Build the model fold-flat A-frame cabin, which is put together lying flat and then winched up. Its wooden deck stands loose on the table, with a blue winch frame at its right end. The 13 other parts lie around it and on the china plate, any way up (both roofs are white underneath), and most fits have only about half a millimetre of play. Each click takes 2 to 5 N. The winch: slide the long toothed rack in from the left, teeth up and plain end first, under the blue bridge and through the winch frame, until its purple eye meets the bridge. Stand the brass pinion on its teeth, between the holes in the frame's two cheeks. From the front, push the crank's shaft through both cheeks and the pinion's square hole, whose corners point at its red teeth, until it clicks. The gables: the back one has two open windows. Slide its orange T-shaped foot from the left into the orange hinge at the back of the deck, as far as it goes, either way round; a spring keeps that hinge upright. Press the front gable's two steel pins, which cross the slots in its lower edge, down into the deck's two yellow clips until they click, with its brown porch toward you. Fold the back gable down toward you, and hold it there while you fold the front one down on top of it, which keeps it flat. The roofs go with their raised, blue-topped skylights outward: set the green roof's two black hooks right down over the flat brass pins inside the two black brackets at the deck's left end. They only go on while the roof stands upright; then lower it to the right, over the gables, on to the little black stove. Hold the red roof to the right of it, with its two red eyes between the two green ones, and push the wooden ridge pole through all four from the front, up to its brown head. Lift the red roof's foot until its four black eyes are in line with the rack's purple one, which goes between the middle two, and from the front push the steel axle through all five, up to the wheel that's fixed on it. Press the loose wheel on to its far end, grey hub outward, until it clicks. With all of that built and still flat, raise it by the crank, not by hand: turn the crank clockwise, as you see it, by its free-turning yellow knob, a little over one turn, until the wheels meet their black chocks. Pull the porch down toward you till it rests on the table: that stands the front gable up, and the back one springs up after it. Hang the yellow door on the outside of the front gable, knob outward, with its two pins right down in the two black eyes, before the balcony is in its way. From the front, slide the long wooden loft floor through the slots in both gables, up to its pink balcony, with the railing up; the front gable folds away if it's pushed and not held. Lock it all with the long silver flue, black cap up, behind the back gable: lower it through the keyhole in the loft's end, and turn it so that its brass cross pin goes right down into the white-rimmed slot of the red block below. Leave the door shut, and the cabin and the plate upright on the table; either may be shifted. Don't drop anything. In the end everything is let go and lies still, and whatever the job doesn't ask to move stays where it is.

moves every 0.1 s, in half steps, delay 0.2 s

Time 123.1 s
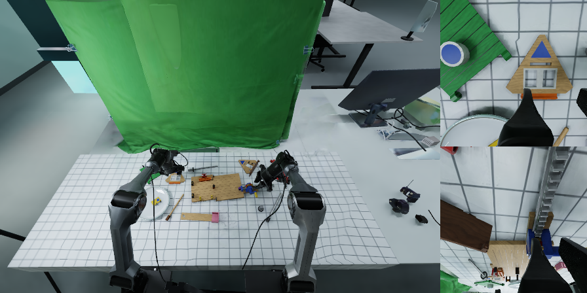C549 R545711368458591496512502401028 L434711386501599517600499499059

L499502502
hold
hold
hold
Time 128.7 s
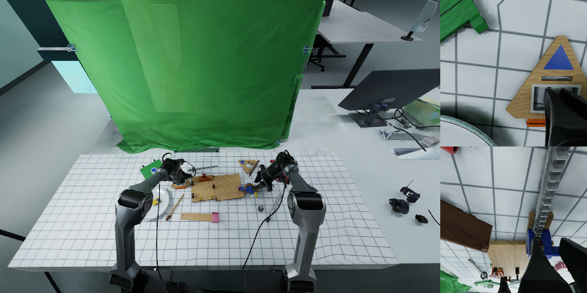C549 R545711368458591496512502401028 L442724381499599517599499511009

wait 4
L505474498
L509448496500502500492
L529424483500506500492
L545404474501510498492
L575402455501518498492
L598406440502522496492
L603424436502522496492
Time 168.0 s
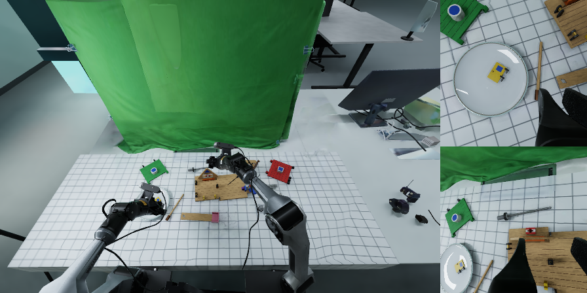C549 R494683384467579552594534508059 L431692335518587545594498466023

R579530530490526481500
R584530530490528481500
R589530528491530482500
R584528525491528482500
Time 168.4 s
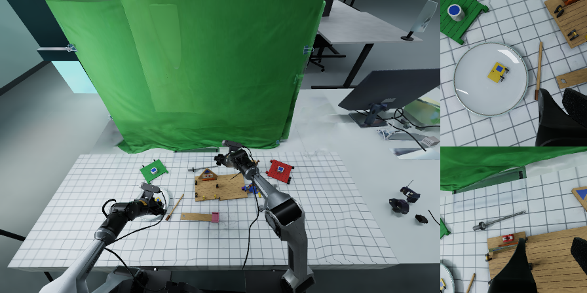C549 R506686388481584551596526493059 L431692335518587545594498466023

R586530526493530483500
R590530526493532483500
R585530523493530483500
R587532523493530483500
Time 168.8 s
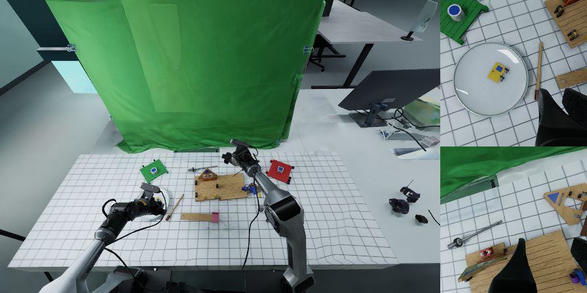C549 R518690392496586550596518477059 L431692335518587545594498466023

R588534521493530483500
R587534520495530484500
R565526513496522487500
R555524511497518487500
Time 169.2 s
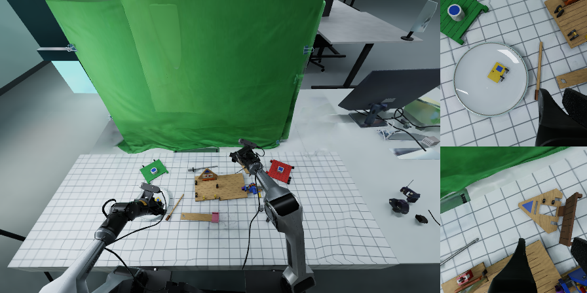C549 R530695396510587548592511462059 L431692335518587545594498466023

R549522510497514489500
R549524510497514489500
R546522508496514491500
R542518506497512492500
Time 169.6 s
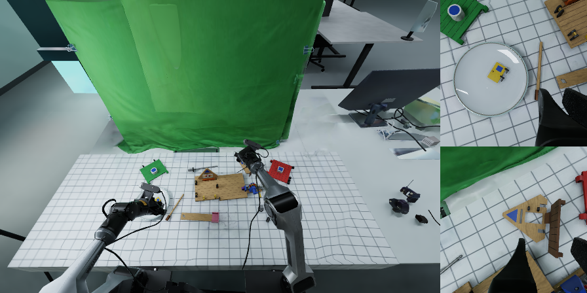C549 R537698397518587546589506454059 L431692335518587545594498466023

R536516505497512492500
R534514504497510492500
R532516503497510492500
R532516503497508492500
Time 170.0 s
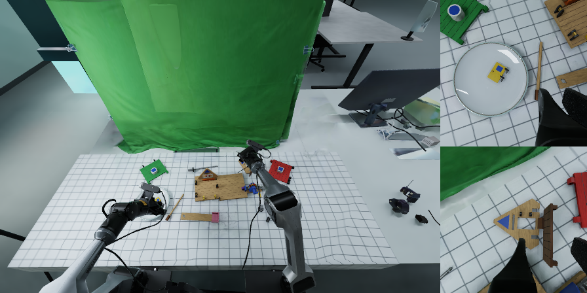C549 R541701398522586545586504450059 L431692335518587545594498466023

R532514503497508494500
R529512501497506494500
R522512500497506494500
R518508500496504495500
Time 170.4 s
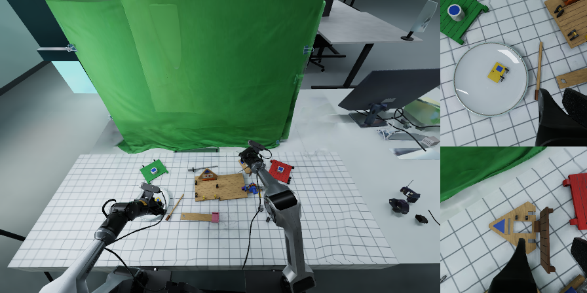C549 R543702399524586545585503447059 L431692335518587545594498466023

R516508499496504495500
R516508499496502495500
R516506499496504495500
R513504500
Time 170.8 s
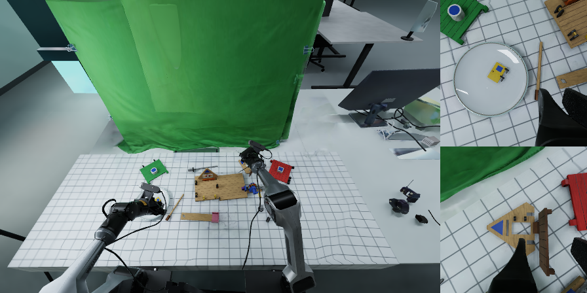C549 R544702399525586544584503446059 L431692335518587545594498466023

R509502500
R504500500
hold
hold
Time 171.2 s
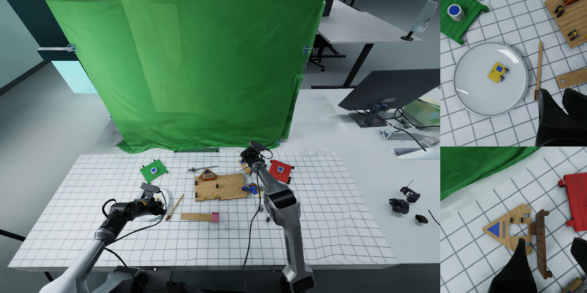C549 R546703399527586542584501445059 L431692335518587545594498466023

hold
R505516507500498500461
R511528514500498500461
R510534519500498500476
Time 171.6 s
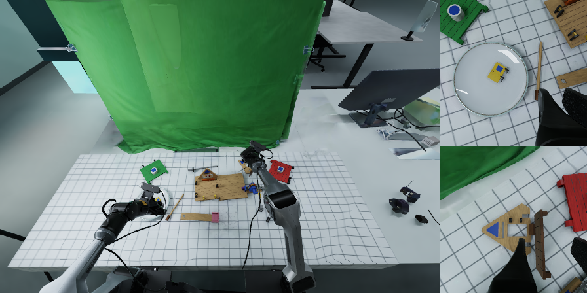C549 R546703399528586542583500445052 L431692335518587545594498466023

R507526517502498501495
R502520517
R501514516
R501514516
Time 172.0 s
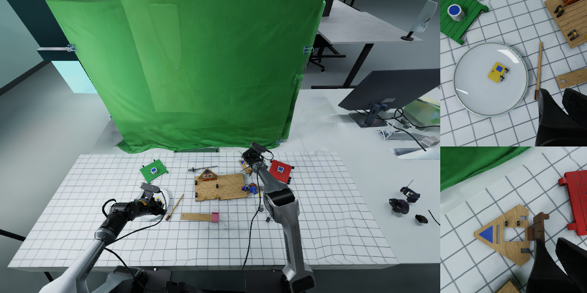C549 R548709400528587540583499444020 L431692335518587545594498466023

R500510513
R500510513
R500510513
R500512513
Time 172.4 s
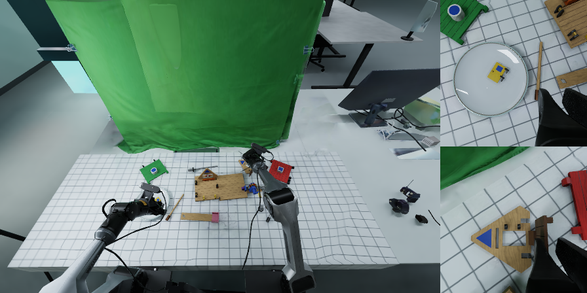C549 R549711402528587541583499444020 L431692335518587545594498466023

R498508512
R497502510
R495498509
R496496507
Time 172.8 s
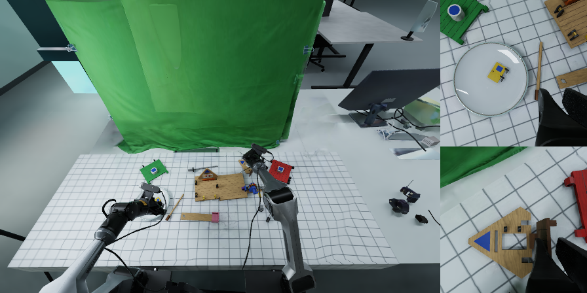C549 R550713402528587541583499445020 L431692335518587545594498466023

R496498507
R496498507
R497498505
hold
hold
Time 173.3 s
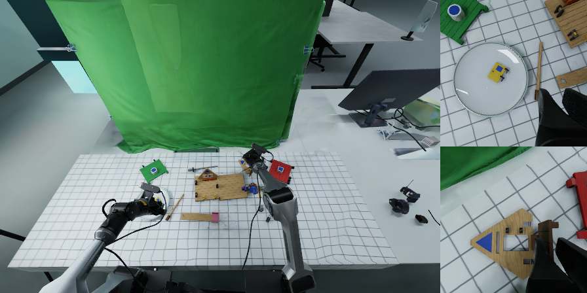C549 R550713403528587542584500445020 L431692335518587545594498466023

hold
hold
R500500500500500500479
R500500500500500500479
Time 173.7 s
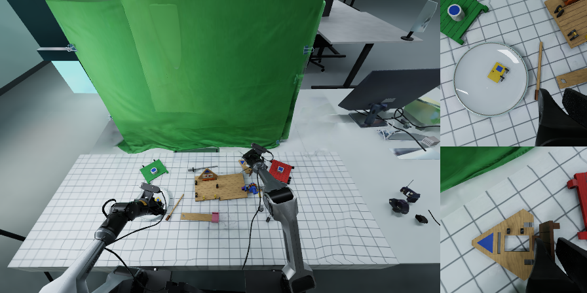C549 R549713404527586542584500445020 L431692335518587545594498466023

R500500500500500500494
hold
hold
hold
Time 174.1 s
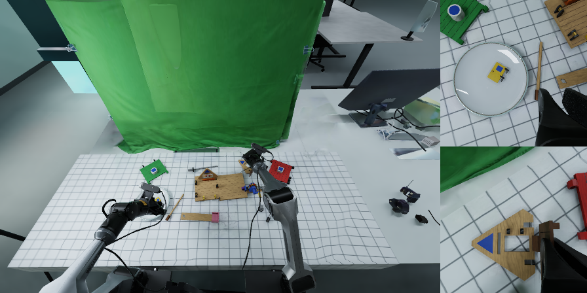C549 R549713404527586542584500445004 L431692335518587545594498466023

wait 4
R497476496
R496452495
R487422486
R477396479502500501497
R460386459503498504497
R445384445502496505497
R434396428499496506497
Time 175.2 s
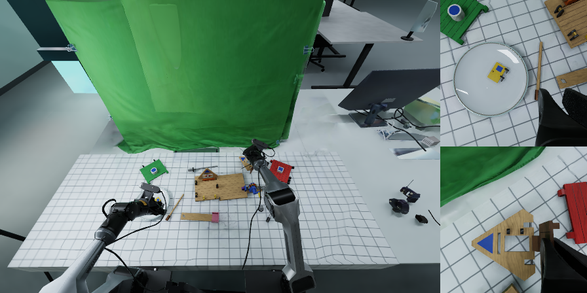C549 R549702403528586543583500445004 L431692335518587545594498466023

R432410413496498507497
R438432412495498506497
R447452414493500505497
R455464418494500503497
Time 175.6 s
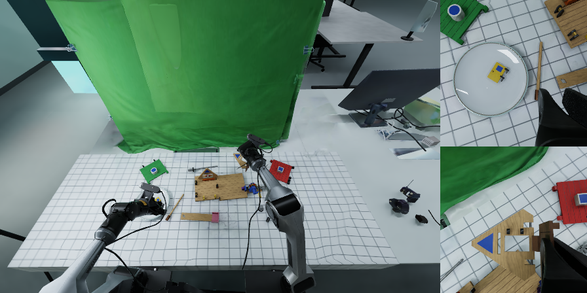C549 R539684393525586545585503448004 L431692335518587545594498466023

R458474415494502503497
R459478414494502503497
R462480413494502503497
R465488410
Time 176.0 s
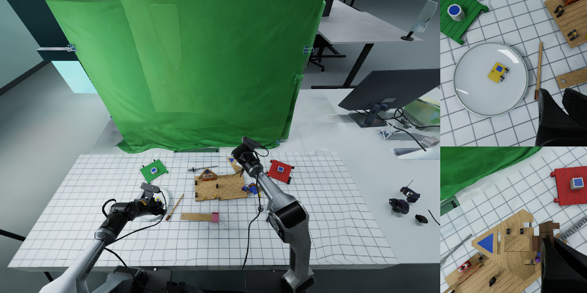C549 R531678381522587544586504449004 L431692335518587545594498466023

R469496407
R473500409
R478510412496504498497
R482518412
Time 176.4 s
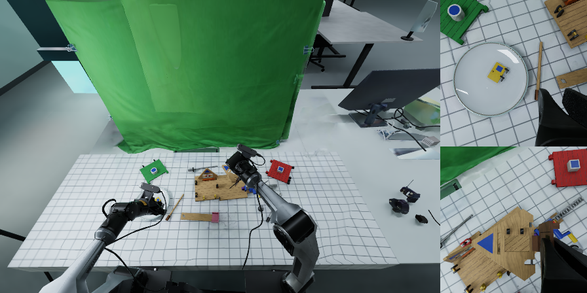C549 R525676367521588543586504449004 L431692335518587545594498466023

R486524414
R489536420
R494544425502504496497
R493550431504504497497
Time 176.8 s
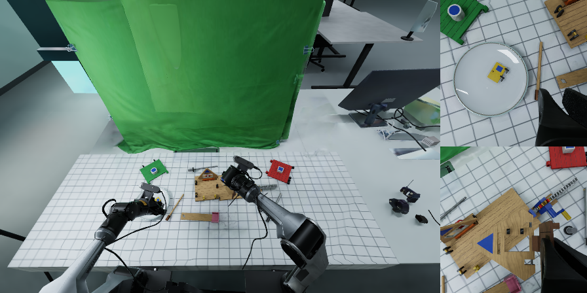C549 R521679353522588541586503449004 L431692335518587545594498466023

R494558441504504497497
R496566451504504497497
R498570456505502498497
R499574463
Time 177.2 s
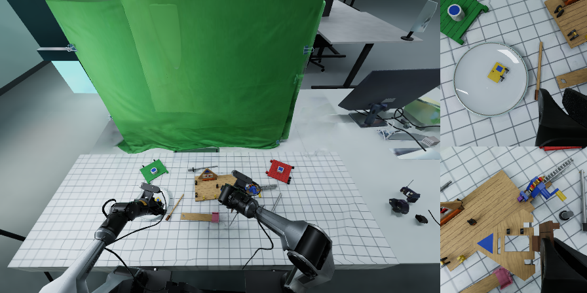C549 R520689342525588541585501447004 L431692335518587545594498466023

R501572471504502497497
R502564479
R503554481
R503546486
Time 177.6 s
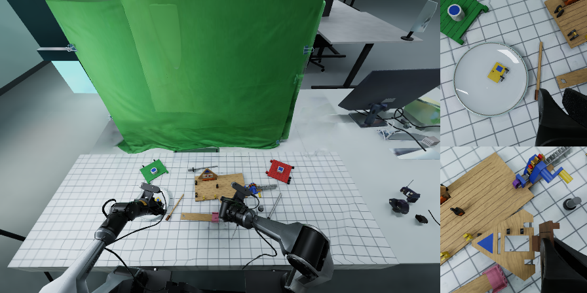C549 R520700337525587543585502447004 L431692335518587545594498466023

R504540488
R503534490
R505530491
R504522493
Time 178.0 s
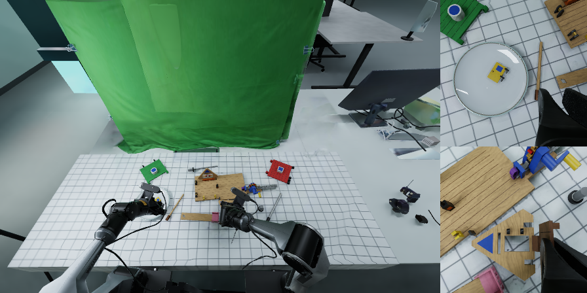C549 R520707335525586544585502447004 L431692335518587545594498466023

R504520493
R505522494
R507524495
R507524495
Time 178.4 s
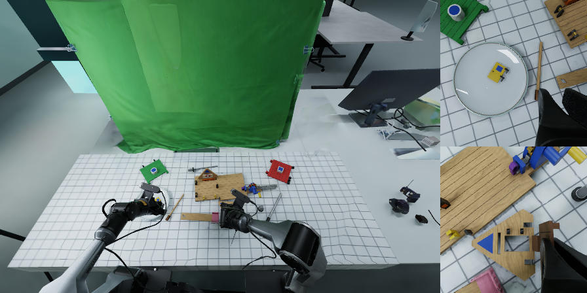C549 R520710335525586544585502447004 L431692335518587545594498466023

R507516495
R505510494
R505508494
R508506493
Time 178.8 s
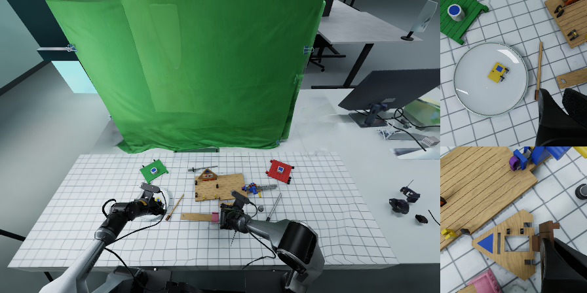C549 R520712335525586544585502447004 L431692335518587545594498466023

R508506493
R508506493
R505504496
R504502497
R504502497
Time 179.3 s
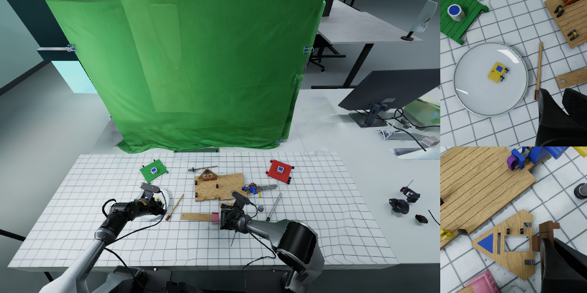C549 R520713334526586544585502447004 L431692335518587545594498466023

R504500497
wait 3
R503500499498500499515
R502500501498500499515
R502500501498500499510
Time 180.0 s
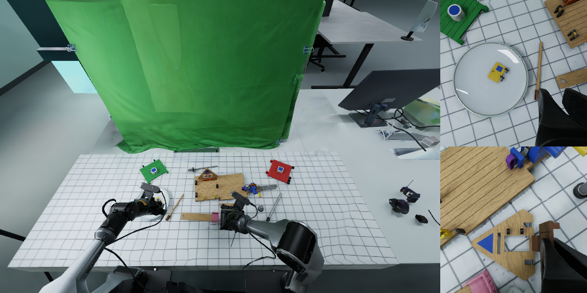C549 R521713334526586544585501447006 L431692335518587545594498466023

hold
hold
hold
hold
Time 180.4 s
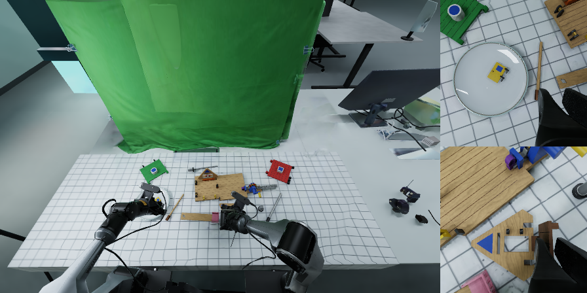C549 R521713334527586543585501447018 L431692335518587545594498466023

hold
hold
hold
R492486494
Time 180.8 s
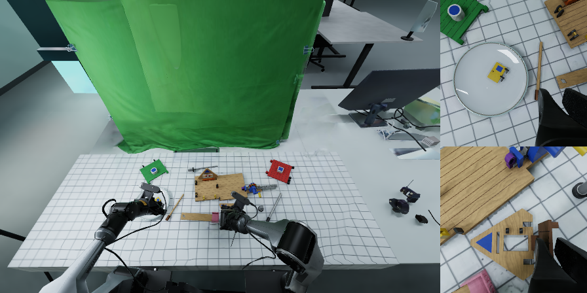C549 R521713334527586543585500447018 L431692335518587545594498466023

R489472486
R488462480
R486456479
R489468486
R495480493
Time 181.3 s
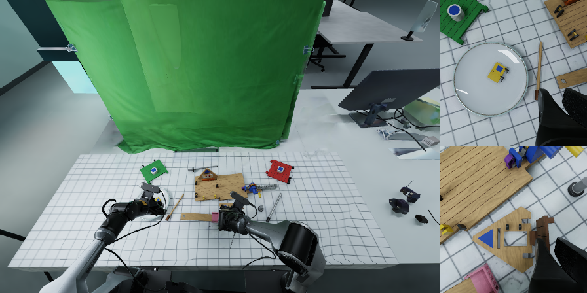C549 R520710332528586542584499446018 L431692335518587545594498466023

R496490498
R498492499
R497492501
R497492501
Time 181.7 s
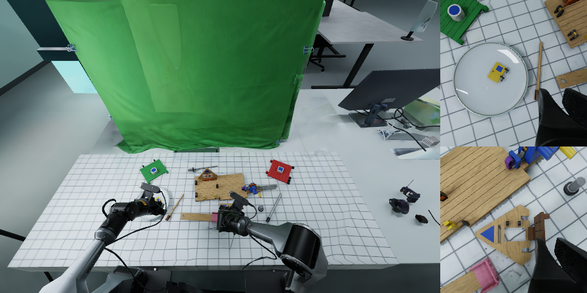C549 R519708331528586542584499446018 L431692335518587545594498466023

R498494499
R498496499
hold
hold
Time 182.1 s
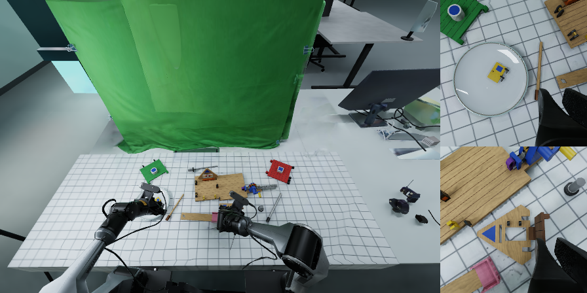C549 R519707331527586543585500447018 L431692335518587545594498466023

hold
R519494503493496501500 L527496514496504500537
R537488508485490499500 L553490528490508497537
R551484510480488499500 L571484537488510498522
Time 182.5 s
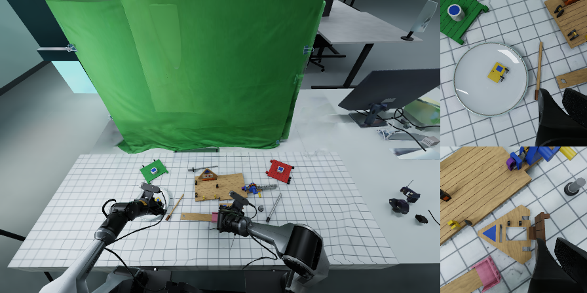C549 R519707331526586543585500447018 L431692335518587545594498466030

R542492506483490498500 L554490526489508499500
R539494502485488499500 L557494520490508502500
R540492501484484501500 L566496521490508502500
R546488501483482502500 L580496523488510501500
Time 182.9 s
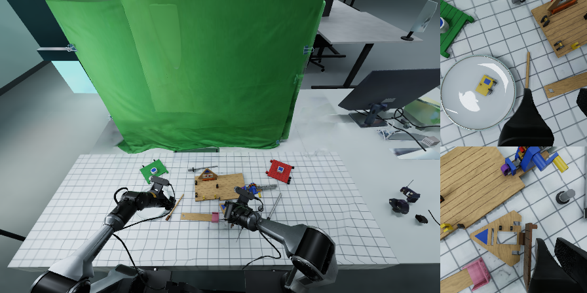C549 R525703332524590537588496452018 L441690341521589540592495462059

R535492502487486503500 L559496517490506502500
R530492502488484505500 L562500512492506503500
R533490501490482506500 L570502509491506504500
R538484501489478508500 L582504511491508504500
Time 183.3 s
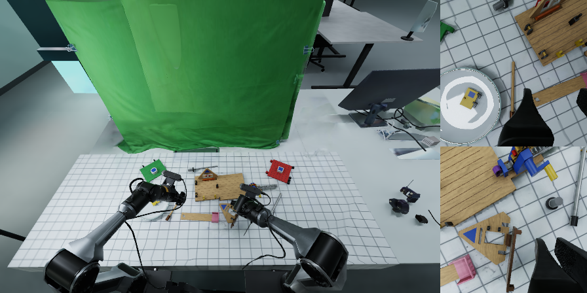C549 R531700332521593531591493460018 L452689344523591535591493458059

R529490501492484507500 L561502509494506503500
R526490502495482506500 L562504503494506503500
R529486501496480507500 L570506500493506505500
R533482501497476510500 L582508497493506505500
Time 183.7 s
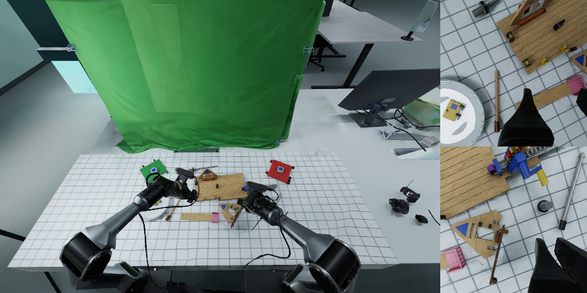C549 R537697332516595527595493469018 L464690346523593530589492455059

R523488503498482508500 L562508498495504506500
R521486504501480507500 L562508494495504506500
R523482503503480508500 L569510488495504506500
R528478503504476509500 L582512486495506506500
